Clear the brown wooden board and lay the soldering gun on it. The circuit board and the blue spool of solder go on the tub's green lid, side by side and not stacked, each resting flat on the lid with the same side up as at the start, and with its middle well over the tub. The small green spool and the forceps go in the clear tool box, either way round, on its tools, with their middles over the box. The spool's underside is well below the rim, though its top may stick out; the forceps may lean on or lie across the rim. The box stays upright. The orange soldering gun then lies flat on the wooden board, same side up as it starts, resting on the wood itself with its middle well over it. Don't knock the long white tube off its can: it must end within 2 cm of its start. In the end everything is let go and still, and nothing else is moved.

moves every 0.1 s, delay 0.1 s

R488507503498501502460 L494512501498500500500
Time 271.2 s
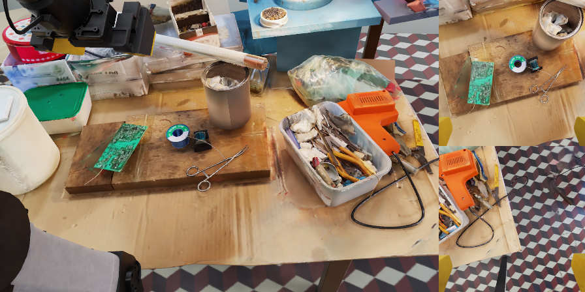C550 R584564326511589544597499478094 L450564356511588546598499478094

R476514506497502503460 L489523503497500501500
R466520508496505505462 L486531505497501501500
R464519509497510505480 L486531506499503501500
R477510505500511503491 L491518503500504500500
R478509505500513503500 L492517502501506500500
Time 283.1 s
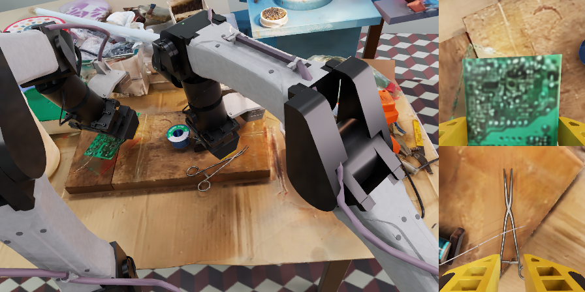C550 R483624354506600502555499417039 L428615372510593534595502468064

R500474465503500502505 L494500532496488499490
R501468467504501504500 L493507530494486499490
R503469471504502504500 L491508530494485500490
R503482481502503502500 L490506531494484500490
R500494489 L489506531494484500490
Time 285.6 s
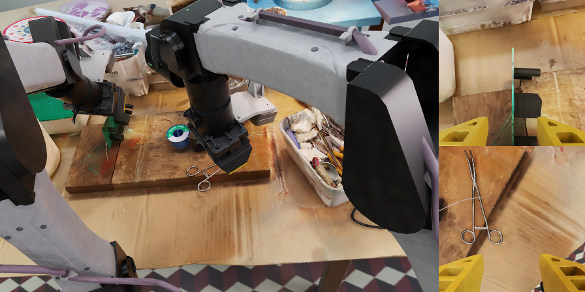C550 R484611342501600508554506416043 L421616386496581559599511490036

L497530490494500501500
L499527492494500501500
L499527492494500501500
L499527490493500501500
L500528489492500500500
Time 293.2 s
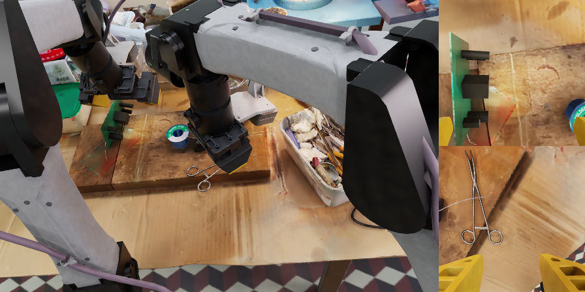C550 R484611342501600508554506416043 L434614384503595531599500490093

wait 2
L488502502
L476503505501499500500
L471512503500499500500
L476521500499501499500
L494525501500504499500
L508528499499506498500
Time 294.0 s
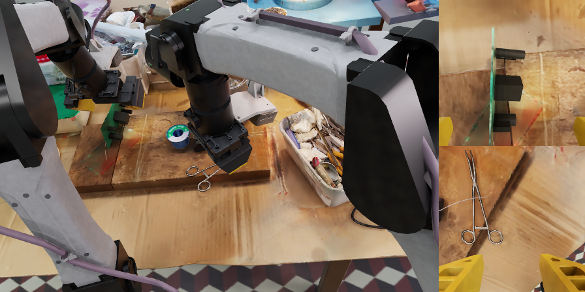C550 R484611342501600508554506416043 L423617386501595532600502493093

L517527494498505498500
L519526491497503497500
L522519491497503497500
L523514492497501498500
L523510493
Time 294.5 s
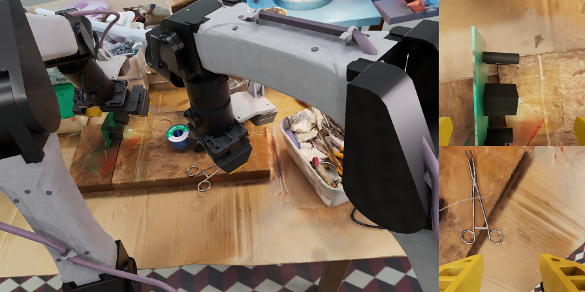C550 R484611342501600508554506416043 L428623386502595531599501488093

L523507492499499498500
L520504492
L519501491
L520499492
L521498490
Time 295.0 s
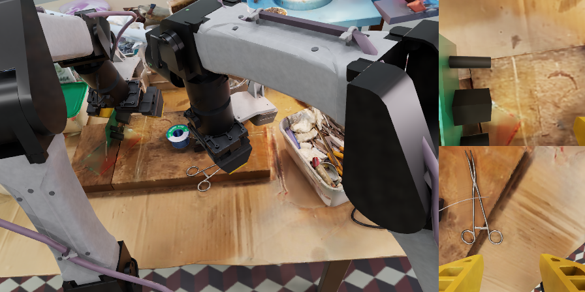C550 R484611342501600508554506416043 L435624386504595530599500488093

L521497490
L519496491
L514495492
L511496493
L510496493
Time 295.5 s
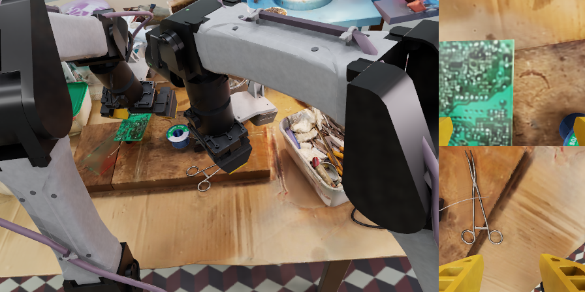C550 R484611342501600508554506416043 L441624384505596529599499488093

L511496493
L510495493
L509493495502498501500
L509492496503497501500
L507493496503497501500
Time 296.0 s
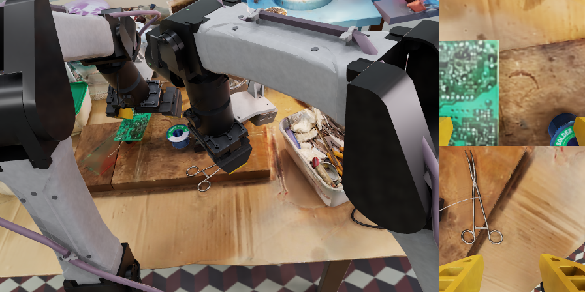C550 R484611342501600508554506416043 L444624384504596529599499488093

L504493496503498500500
L502493496503498500500
L502494496503499500500
L502494496503499500500
L502494496
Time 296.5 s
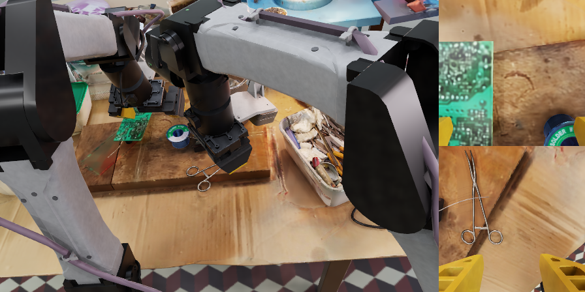C550 R484611342501600508554506416043 L445624384504596529599499489093

L502495496
L502499497
L501502498
L500502499
hold
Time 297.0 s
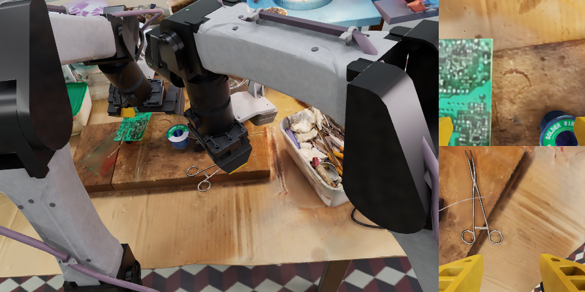C550 R484611342501600508554506416043 L445622383504595531599499490093

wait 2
L489495505
L477490511501501500500
L470490516502504500500
L465492522502505500500
L474509514499507499500
L482526504495507498500
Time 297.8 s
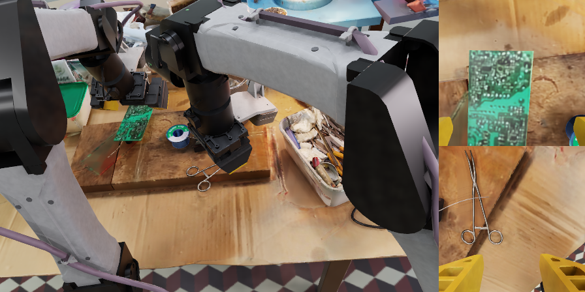C550 R484611342501600508554506416043 L435619387502594534600502490093

L493530501496507498500
L500530501497506498500
L504530498496505497500
L504530496495504497500
L504524498496503497500
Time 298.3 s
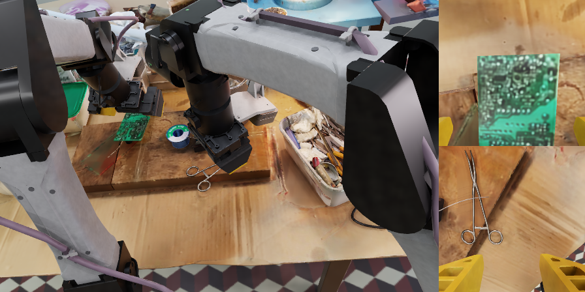C550 R484611342501600508554506416043 L433627388503594533599502486093

L503519501498503498500
L503515501498503498500
L503514499497503497500
L503515497496502497500
L503515497496502497500
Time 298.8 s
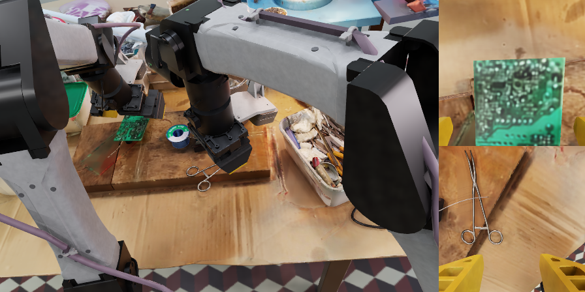C550 R484611342501600508554506416043 L433628389502594535599503486093

L503515497496502497500
L503515497496502497500
L503511497497502498460
L501505498498502499460
L500501500499501499478
L500501500500501500488
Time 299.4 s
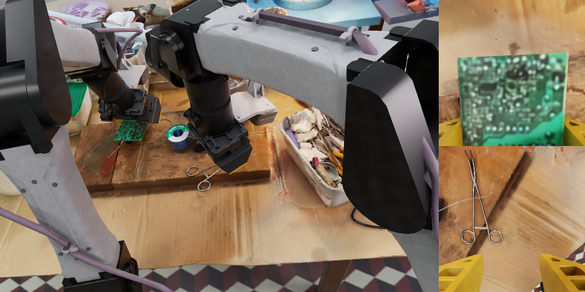C550 R484611342501600508554506416043 L434631388505595532599500484063

L500501500500500500488
L500501500500500500488
L499492502
L499483504501500500490
L499471503
L499460504502499500490
L497462508504499501490
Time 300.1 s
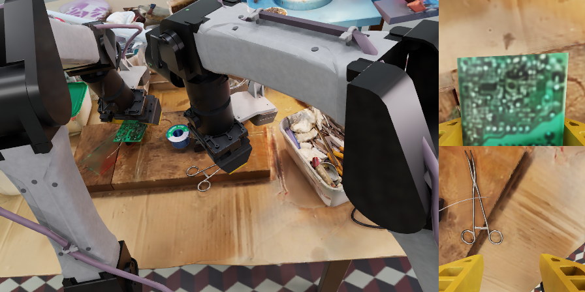C550 R484611342501600508554506416043 L434629385507597525598497483063

L496466513508499501490
L496471512508499502490
L496473510507499502490
L497474510507499502490
L497473511508499502490
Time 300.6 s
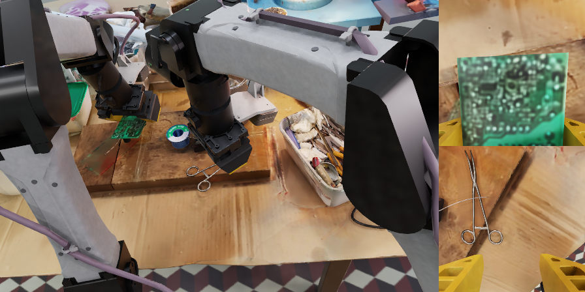C550 R484611342501600508554506416043 L434627386507597525598497483063

L497476510507499502490
L497482507505499502490
L498492503
L498501499
L498503498
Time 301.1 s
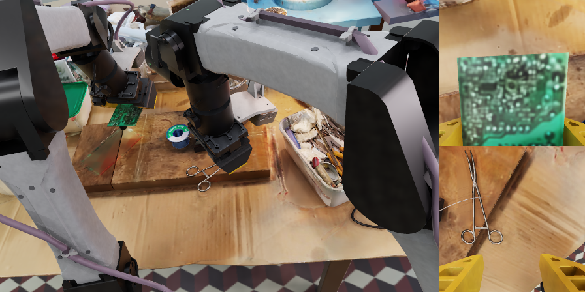C550 R484611342501600508554506416043 L434620389506595532598499483063

L499503498
L499503498
L500503498
L500502499
L501502498
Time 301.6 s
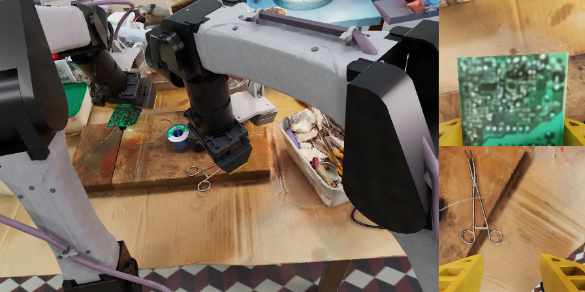C550 R484611342501600508554506416043 L434620389505595532599500483063

L501502499
L501502499
L501502499
L488497504500498500490
L474492509499496501490
L462488515499495503490
L457489521500496504490
L458496519497497504490
L459499517496498504490
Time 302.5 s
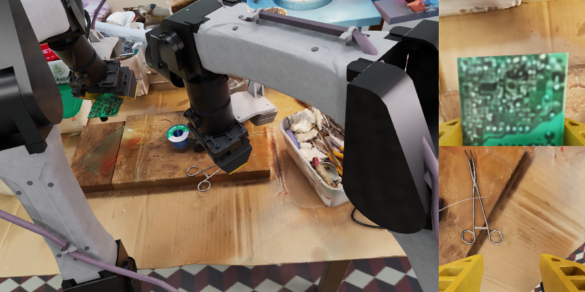C550 R484611342501600508554506416043 L421614392501595530600502492063

L458499518496498504490
L458498518497498504490
L457498519497498504490
L457499519497498504490
L457503520498497503490
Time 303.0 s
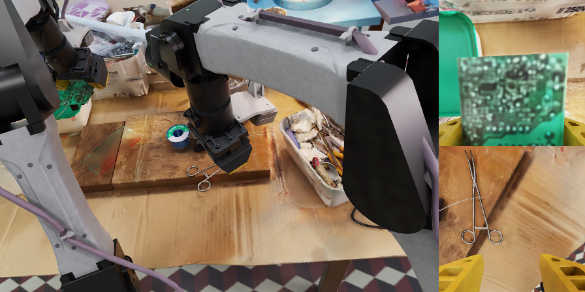C550 R484611342501600508554506416043 L406610398496596527600505498063

L457506520499497502490
L461513520502496500490
L467517519503496498490
L478518515503497496490
L487521511503498495490
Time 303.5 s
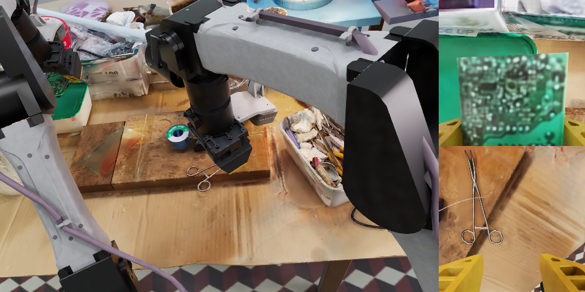C550 R484611342501600508554506416043 L390610404492596528600507506063

L494523508502499494490
L497525507502499493490
L499530503500499492490
L500533501498499492490
L501532499497500493490
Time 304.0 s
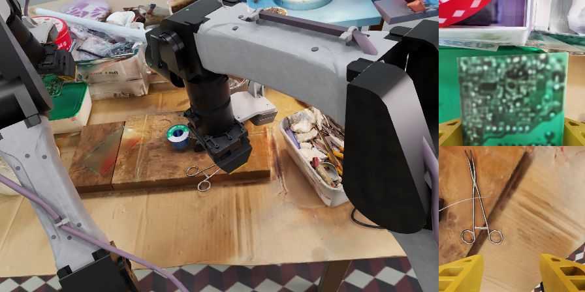C550 R484611342501600508554506416043 L386612406493594533600504509063

L504529501498501494490
L506528503498501495490
L507527504499502496490
L507525504499502496490
L508523502498502496490
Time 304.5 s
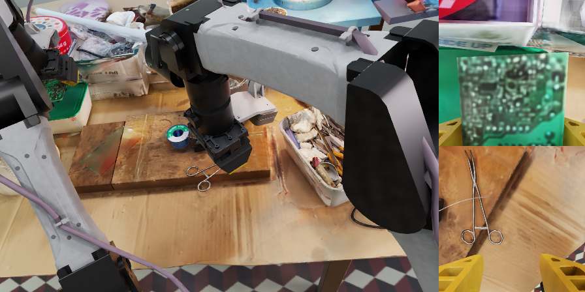C550 R484611342501600508554506416043 L386615407494594533600503509063

L507519502498501496490
L506518502498501496490
L506518502498501497490
L506518502498501497490
L505517501498501497490
L504515500498501497490
L503508501
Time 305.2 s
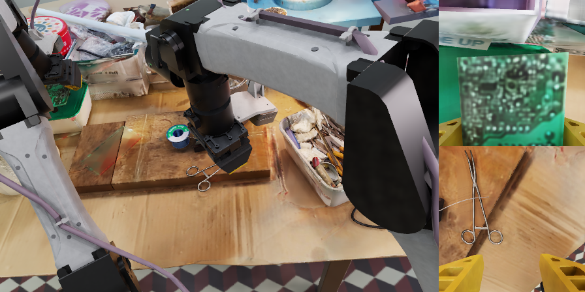C550 R484611342501600508554506416043 L387620407497595531600500509063

L502502501
L502501501
L502501500
hold
hold
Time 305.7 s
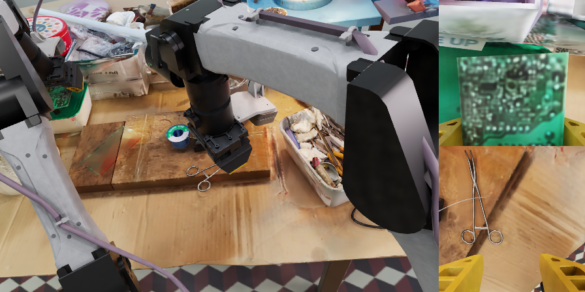C550 R484611342501600508554506416043 L387620407497595532600500509063

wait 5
L501500500500500500514
L501500500500500500513
L501492501501500500509
L496480504
L498472505502500502500
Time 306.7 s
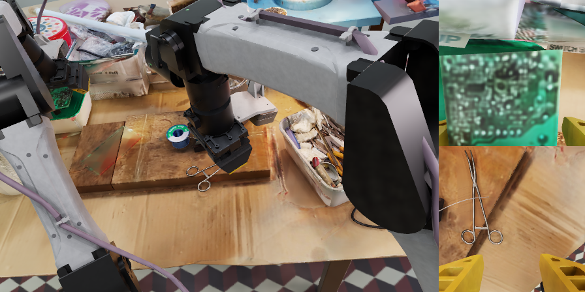C550 R484611342501600508554506416043 L389622406500595530600498508075

L499464509503501503500
L505464507502506504500
L510466504499511504500
L517478497496517503500
L520490493496522502500
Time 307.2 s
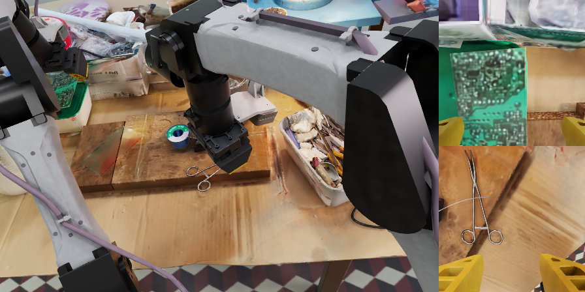C550 R484611342501600508554506416043 L395610406503596526600497500075

L523497489496525501500
L525497488497526500500
L527495485498527498500
L527489484500527498500
L527482484503527497500
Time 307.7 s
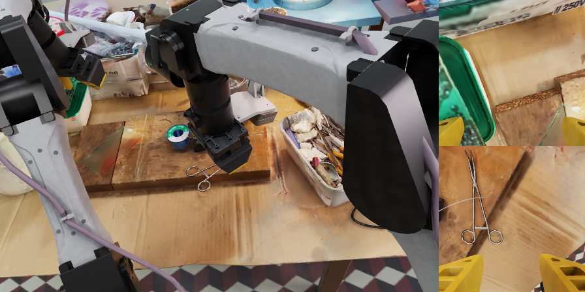C550 R484611342501600508554506416043 L406616401515598514595490470075

L529480484505527497500
L530482485506527496500
L530481485506528495500
L529480487507527495500
L528481487508527495500
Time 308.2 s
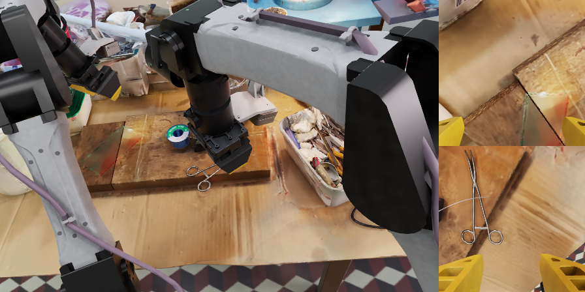C550 R484611342501600508554506416043 L419617395528596507579482442075

L529481485509527494500
L529481485509527493500
L529481486510526492500
L529482487511526492500
L530483487512526491500
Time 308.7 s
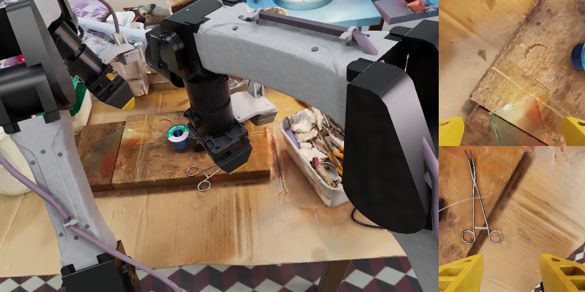C550 R484611342501600508554506416043 L432618389540592500555476420075

L530483487512525491500
L529483488513525490500
L529483488514524489500
L529484488515524489500
L528484489516523489500
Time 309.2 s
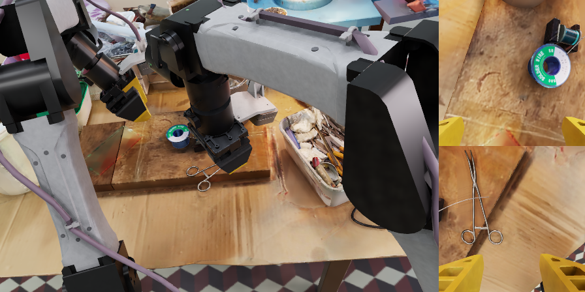C550 R484611342501600508554506416043 L445619382552585491525475406075

L520482495514517492500
L516482497514515492500
L514483498513513493500
L514484496513512493500
L513484498512511494500
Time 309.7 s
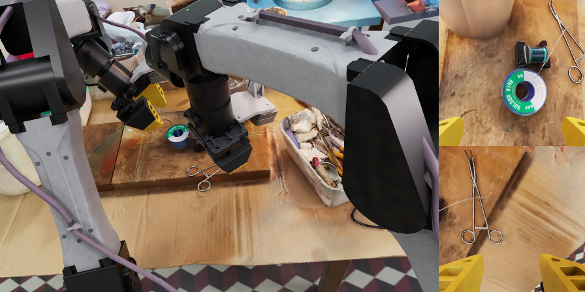C550 R484611342501600508554506416043 L453620378560579487505481402075

L511483499512509495500
L509483501513508495500
L508483501512508495500
L507483501512508495500
L507483501512508495500
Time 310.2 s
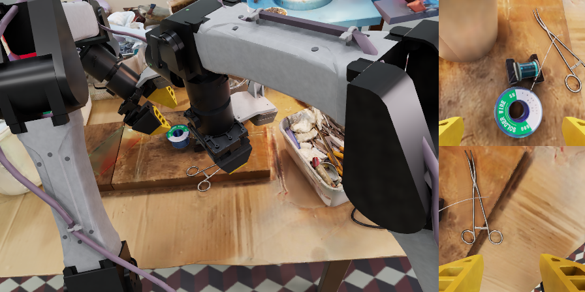C550 R484611342501600508554506416043 L457619377564576487494487401075

L506484501511506496500
L503484503510504497500
L501483504509503499500
L499483504508502499500
L499484504507502500500
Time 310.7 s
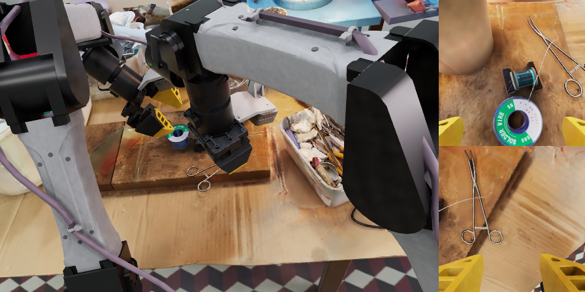C550 R484611342501600508554506416043 L459619376566574486489491401075

L499484504507501500500
L498486505506501500500
L498490504504500500500
L498496504
L499497503
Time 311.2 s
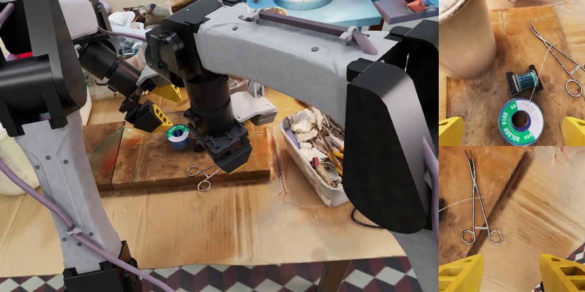C550 R484611342501600508554506416043 L459616377566574489488496401075

L499498503
L499498503
L499498502
hold
hold
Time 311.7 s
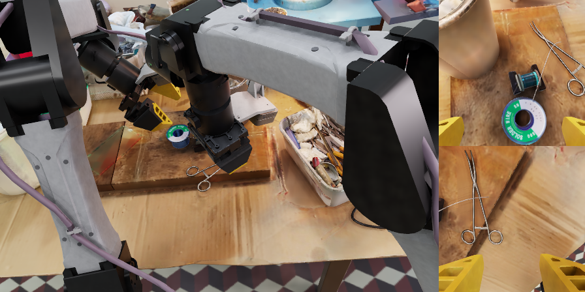C550 R484611342501600508554506416043 L459615378566575490488498401075

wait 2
L504509493
L508518486499501500500
L507525481496501500500
L505530480494500500500
L502529485495499500500
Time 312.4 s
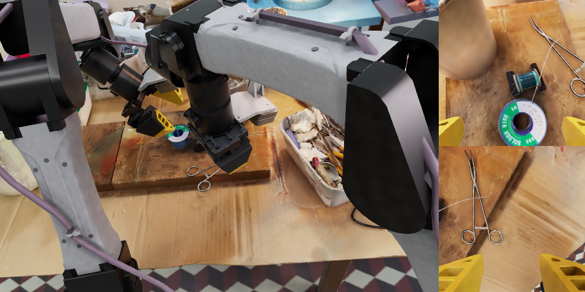C550 R484611342501600508554506416043 L460619376565575492487501401075

L500527487494498500500
L500523490494499500500
L500523490494499499500
L500522491494499499500
L501521492494499499500
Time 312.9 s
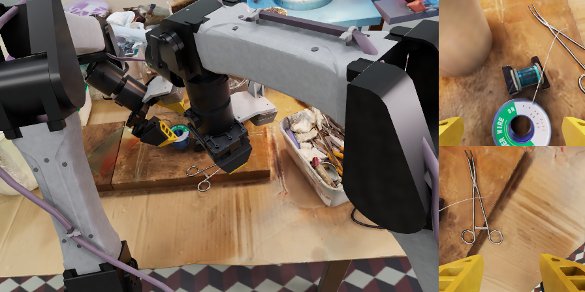C550 R484611342501600508554506416043 L460625376565576494487503401075

L501519492494499499500
L502519490493499499500
L502519488492499499500
L502518488491499499500
L501518488492499499500
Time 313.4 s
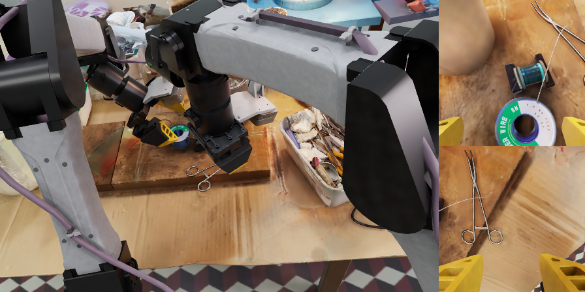C550 R484611342501600508554506416043 L460625376565576495487505401075

L501518489492499499500
L501516490493499499464
L501511494495499500464
L501505498498500500482
L500503498498500500488
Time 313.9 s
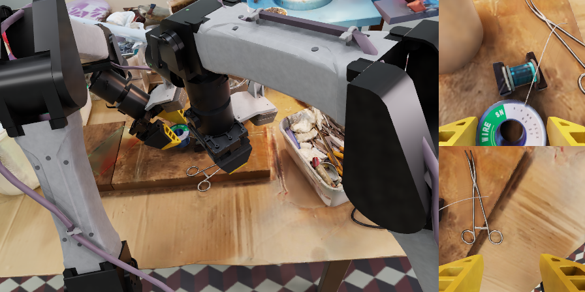C550 R484611342501600508554506416043 L460628374566575491488499401052

L500503498499500500488
L500503499499500500488
L500495500
L499487502500500500490
L499475502
L500462502501500501490
L499465508504500501490
